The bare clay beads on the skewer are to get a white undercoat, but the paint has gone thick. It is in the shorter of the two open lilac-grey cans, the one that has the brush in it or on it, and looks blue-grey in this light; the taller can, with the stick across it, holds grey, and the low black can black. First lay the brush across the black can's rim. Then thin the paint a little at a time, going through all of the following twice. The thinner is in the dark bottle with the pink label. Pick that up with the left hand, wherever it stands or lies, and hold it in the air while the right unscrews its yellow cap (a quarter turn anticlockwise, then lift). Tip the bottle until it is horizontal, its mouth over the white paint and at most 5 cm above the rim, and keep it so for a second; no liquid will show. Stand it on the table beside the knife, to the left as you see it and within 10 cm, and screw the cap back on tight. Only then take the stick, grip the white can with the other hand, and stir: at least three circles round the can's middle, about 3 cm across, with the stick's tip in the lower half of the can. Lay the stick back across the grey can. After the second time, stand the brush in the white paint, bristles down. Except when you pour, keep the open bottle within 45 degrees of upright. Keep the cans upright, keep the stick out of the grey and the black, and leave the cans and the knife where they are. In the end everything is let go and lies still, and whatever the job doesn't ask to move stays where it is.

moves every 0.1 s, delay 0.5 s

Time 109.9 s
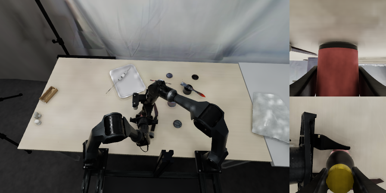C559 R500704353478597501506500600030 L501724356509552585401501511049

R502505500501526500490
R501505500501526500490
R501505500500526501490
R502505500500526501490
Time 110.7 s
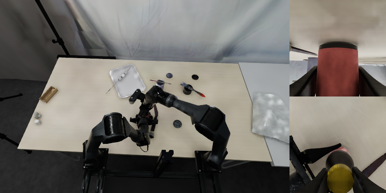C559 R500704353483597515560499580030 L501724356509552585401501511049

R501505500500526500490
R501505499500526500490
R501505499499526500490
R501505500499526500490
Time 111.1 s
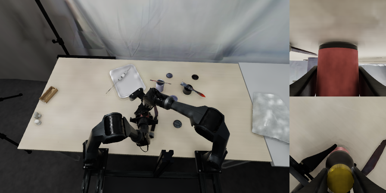C559 R500704353486597520580499560030 L501724356509552585401501511049

R501505500499517500490
R501505500500510500490
R500506499499509501490
R501506499499509502490
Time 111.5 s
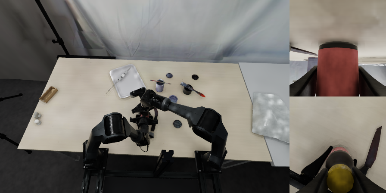C559 R500704353492597523594499535030 L501724356509552585401500511049

R501505499499509502490
R501506499499509502490
R501505499499509502490
R500505499499509502490
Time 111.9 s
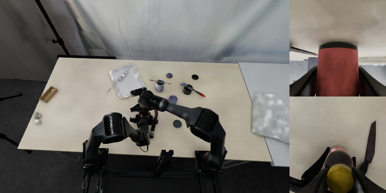C559 R500704353495597524596497529030 L501724356510552585401500511049

R501505499499509502526 L500501499500500500524
R501505500498509502526 L500501499500500500524
R501505500499506501521 L499501499499500500520
L501496501
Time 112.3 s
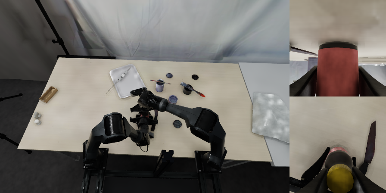C559 R500704353496597525596497529030 L501724356510552585401500511049

R500497501501495500500 L502496501
R499496501501495500500 L502496500
R500496501501496500500 L503497500
R500488501502498503500 L502489492
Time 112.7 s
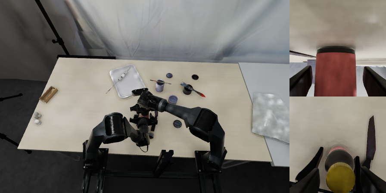C559 R500706352497597523599499516054 L500725356509553584401500511071

R499481501504499505500 L501481484
R499472502507500510500 L500470474
R499468502510500513500 L502460468501501497500
R503463508510497512500 L507462473500499490500
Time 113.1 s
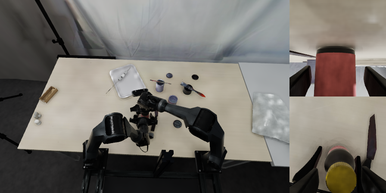C559 R500706352497597523598498520054 L500725356509553584401500511071

R506459514508495509500 L508467481498497486500
R506470513505495505500 L507475491499497488500
R510472516504492503500 L510480494496496484500
R513471519503489502500 L515483494493496480500
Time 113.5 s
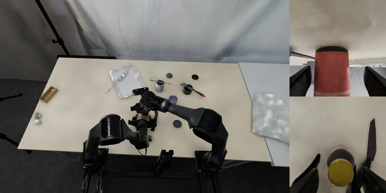C559 R500700352489595529598505522054 L499722349508556582401497512071

R510475516503491502500 L515484495494496482500
R515480521502489501496 L517484497493495480500
R519486524501486500500 L519483498492494477500
R524493530501484500494 L522481499490493473500
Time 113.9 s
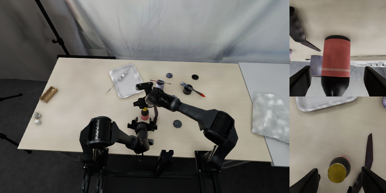C559 R503690356480592534596510527054 L499717344510559580400506508071

R525498531501484500500 L524480500489493472500
R523504529502485500495 L525480503489492472505
R521507530502486500500 L526479504488492473505
R520510529502487500495 L526478507488492473505
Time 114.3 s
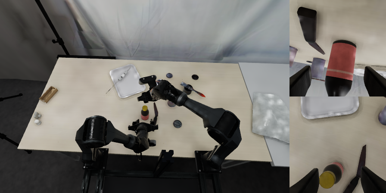C559 R508685364475591534591511539051 L502717341516565574402521503071

R520511529501487500500 L526476508488492473500
R519508528502487500500 L526475510488492472500
R518506528503487501500 L527473512489492472500
R518506526503486501495 L528471514489493472500
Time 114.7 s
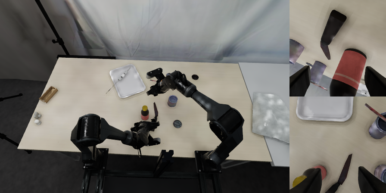C559 R517684374470590531584510554045 L507717340526571565410542490075

R518506525503486501495 L528469516490493473500
R517507523502486501500 L528467517489493473506
R516508520502486501500 L527466518489493474506
R515509518501486501500 L526465520488494474505
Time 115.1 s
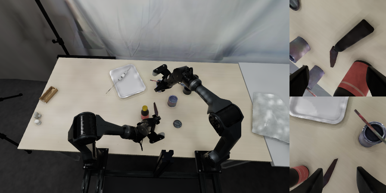C559 R525688383466590528576508565042 L512716341537574556423558473077

R515510516501486501500 L526464520488494474500
R513511515501486502500 L525465522487495476500
R513512513501486502500 L524467523486495477500
R511512512502486502500 L523470525485495478500
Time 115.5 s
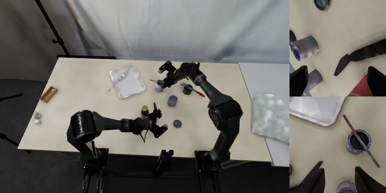C559 R532690391462589526565506576038 L518713345549573548441568457082

R510512510502486502500 L522472526484495479500
R509512509502487502500 L521473527483495480500
R508512508501487503500 L520474529483496481500
R507511507501488503500 L517477530483497482500
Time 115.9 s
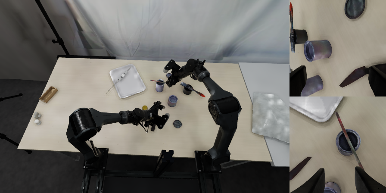C559 R538694396458588522553505584038 L525708351562568540461570441084

R507511506501488503500 L515480530482497482500
R506510504501488503500 L513485530482497483500
R505510504501489503500 L511489529482498483500
R504508503501490503500 L510494528481498483500
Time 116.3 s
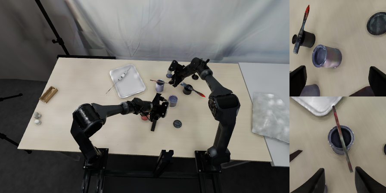C559 R542698400454587519541502591038 L531705358572562530478561424084

R503507503501491502500 L508497526481497483500
R501504501500494502500 L507502523481497482500
R499502499499497502500 L506504521483497482500
R498500498 L505497516489498486500
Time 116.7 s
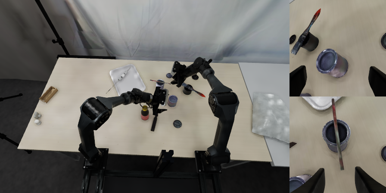C559 R546702403450585516530500596038 L534706367581556518489544411084

R497500498 L504495512492498488500
R497500498 L503494511494498489500
R498500498 L503495510495498489500
R498500499 L503495510496498491500
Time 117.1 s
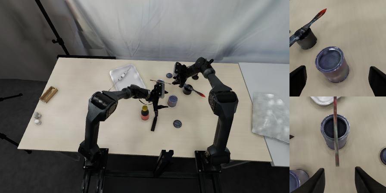C559 R547704404448585514523498597038 L535713373588547508498521402084

L503490509499499493500
L503488508500499494500
L503488507500499494500
L503489507500499493500
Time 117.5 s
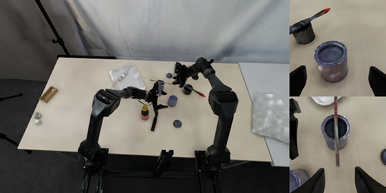C559 R547704403448584513523499597038 L535718375592539505502508400084

L502491507499499493500
L502492506499499493500
L502489506501499495500
L503486506502500496500
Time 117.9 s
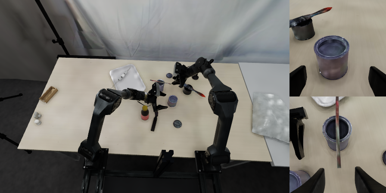C559 R547704403447584512522500597038 L535720375594535505504502400084

L503485506503500497500
L502485506503500498500
L502484506504500498500
L503484506504500498500
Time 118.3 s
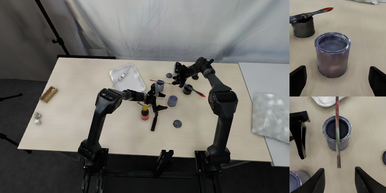C559 R547704403447584512522500597038 L535722375595531505506497400084

L503485505503500498500
L502487504503500498500
L501490503
L501494501
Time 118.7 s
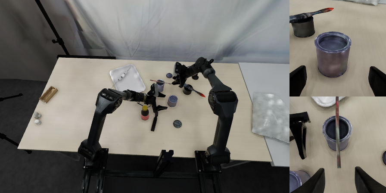C559 R547704403447584512522500597038 L535722375595531504506497400084

L500497500
hold
hold
hold
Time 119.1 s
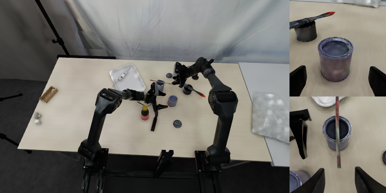C559 R547704403447584512522500597038 L536719377596529505506500400084

hold
R494509501
R489518502
R484524503
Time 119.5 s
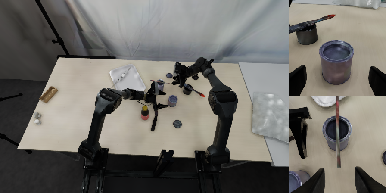C559 R547704403447584512522500597038 L536719377596528505506500400084

R482526503
R484523502
R486519502
R492512502
R496507501
R498504500
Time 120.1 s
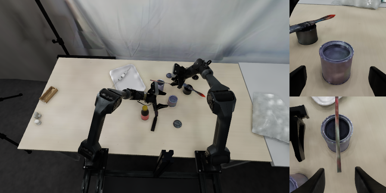C559 R544710404447584511523502597038 L536719377596528505506500400084

R498503500
R498502500
R498502500
R498502500501499500463
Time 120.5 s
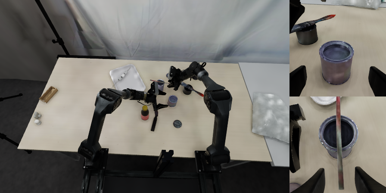C559 R540714404447584511523502597038 L536719377596528505506500400084

R498501499501499500463
R499501499501499500478
hold
hold
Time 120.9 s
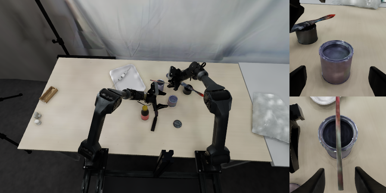C559 R540714405447584511523501597038 L536719377596529505506500400084

hold
R504491500502499497496 L503506502
R508481501504498494496 L505511503500499500500
R515472502507496488496 L509513504
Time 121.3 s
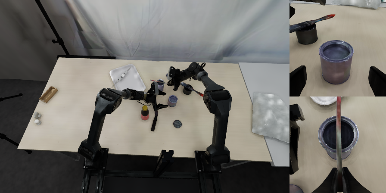C559 R540714405446584512522500598006 L536719377596529505506500400084

R520464505510495484496 L512515504
R522461505512493481496 L516514503
R522463503512492480496 L519512501
R521466502512492480496 L518512501
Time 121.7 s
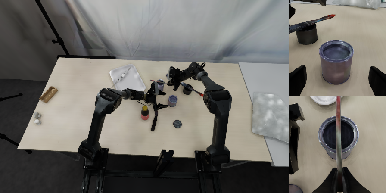C559 R540714404448585512521498598006 L536719377596528506506500400084

R520468501512492480496 L517512501
R519469501512492480496 L516512502
R518470500512492480496 L515512502
R517471500512492480496 L514512502
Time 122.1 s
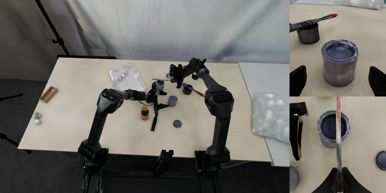C559 R546704406464591519511484598006 L539721378596527506507500400084

R517472499512492480496 L513511501
R516475497512492480496 L513511501
R515476497512491480496 L513511501
R513477497512491480496 L509510501
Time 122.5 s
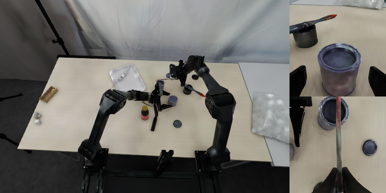C559 R552697405482595526496473596006 L544722379596527506506501400084

R511477497512490480496 L506510501
R510478495512490480496 L504509501
R509478495511490480496 L503509501
R507479493511490480496 L503508500
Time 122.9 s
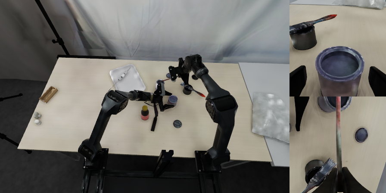C559 R555691403499594535479466591006 L547723379596527506506501400084

R505480492511490480496 L503508500
R503482490510489481496 L503507500499499501460
R501483489510489481496 L502504500499499501460
R499484486510489481496 L501502500499500500460
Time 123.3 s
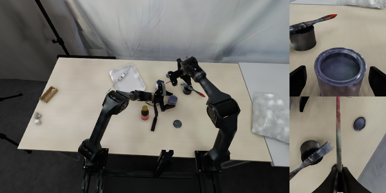C559 R558686401514588545459464584006 L548724379596527506506501400084

R497486484509489480496 L500501500500500500460
R494488481509489480496 L500500500500500500460
R493490480508490482496 L499501500500500500460
R497491485506494487496
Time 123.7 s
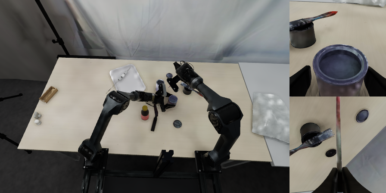C559 R558683396526580554440470574006 L548726379596528507507500400057

R497492488505496490496
R499493488504497491496
R499494488504498492496
R500493490504498493496
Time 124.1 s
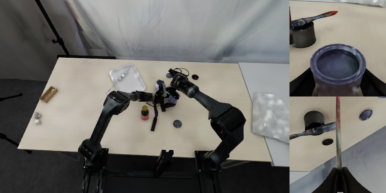C559 R554682390534570563424480562006 L549726379596528507507500400057

R502492494504500496496
R502492496503500496496
R502492495503501497496
R502493494503500496496
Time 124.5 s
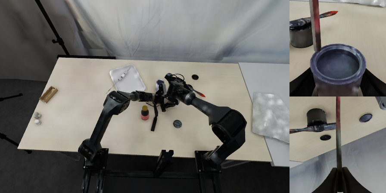C559 R551683385536565567418487556006 L549726379596528507507500400057

R502494494503500496496
R502493495503500496496
R503492497503501497496
R504491499503502499496
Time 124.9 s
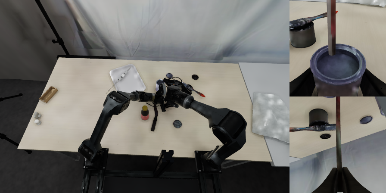C559 R550683383537563569416491553006 L549726379596528507507500400057

R505491501503502499496
R505491501503502500496
R505492501503502500496
R505492502503502500496
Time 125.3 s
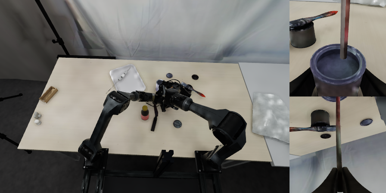C559 R549684380537561570414494551006 L549726379596528507507500400057

R504493502502502499496
R503495501
R502497501
R500497501
R499498501
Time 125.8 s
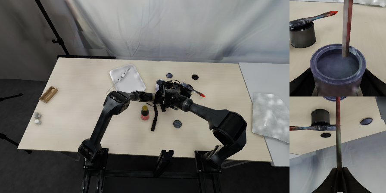C559 R550683380538560570415493552006 L549726379596528507507500400057

R499498501
hold
hold
hold
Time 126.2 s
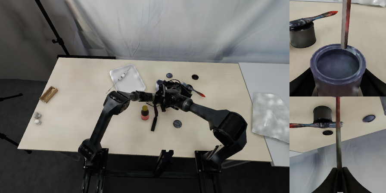C559 R551682380539559570415494553006 L549726379596528507507500400057

hold
R500507502
R500514504
R500523503
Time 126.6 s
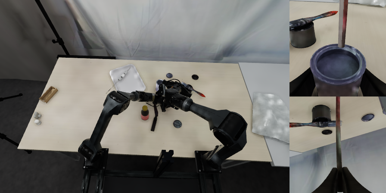C559 R550681380539559571415493553006 L549726379596528507507500400057

R499532502
R499536501
R498537501
R499531502500499498496
R501526504502499497496
R499520505505499499496
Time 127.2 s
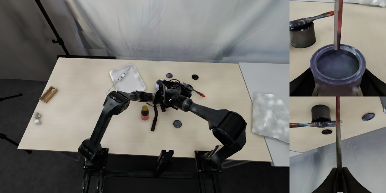C559 R551684381540558571416492554006 L549726379596528507507500400057

R496516506506499502496
R492513503503499506496
R489512499499498508496
R490512494493498507496
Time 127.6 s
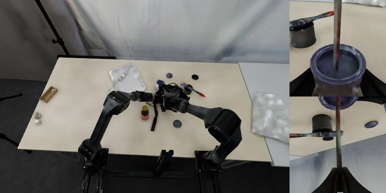C559 R551693382541557571416493554006 L549726379596528507507500400057

R492511491490498506496
R496508489488498503496
R499505489488498500496
R503503491490499496496
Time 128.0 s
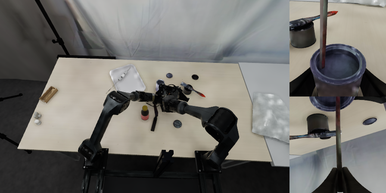C559 R550695384539554575416486553006 L549726379596528507507500400057

R506503493492499493496
R509501497497500491496
R511501500500501490496
R509501504504501491496
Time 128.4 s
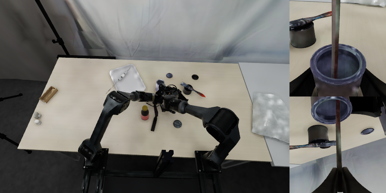C559 R549697381536563569416489553006 L549726379596528507507500400057

R506503506507500492496
R502505507509500497496
R499506507509500500496
R496507505507500504496
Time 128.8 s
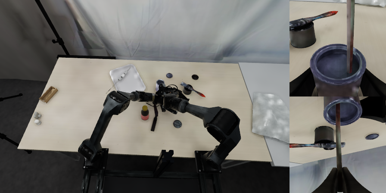C559 R551696380540563567415498553006 L549726379596528507507500400057

R492509503505499507496
R490511500500499509496
R488511497497498509496
R490511493493498508496
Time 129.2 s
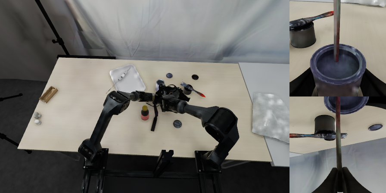C559 R552694383543554572416496553006 L549726379596528507507500400057

R492509491490498507496
R496506490488498504496
R499504490488499500496
R503503491490499496496
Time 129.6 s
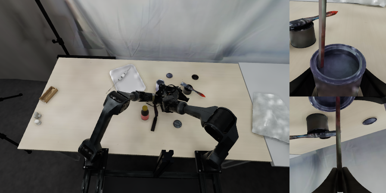C559 R550695384539554575416487553006 L549726379596528507507500400057

R506502492492499493496
R510501496497500491496
R511500500500501490496
R508500503504501492496
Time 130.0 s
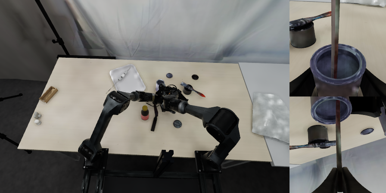C559 R549697381536563569416489553006 L549726379596528507507500400057

R506502506507500492496
R502504507509500496496
R500507507509500499496
R496507505507500504496
